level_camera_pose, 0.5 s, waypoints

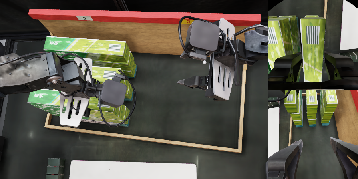R -22 601 230, -78 62 12, 15 0 99, 53. L -257 671 188, -3 100 -2, -15 -2 -99, 33. Camera 850, -20 93 30, 98 21 0
R495650308422562512515500599053 L436668297497600498485498401033

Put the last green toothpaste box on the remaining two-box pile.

R495650307422562512515500599053 L436671298499600500485500401026
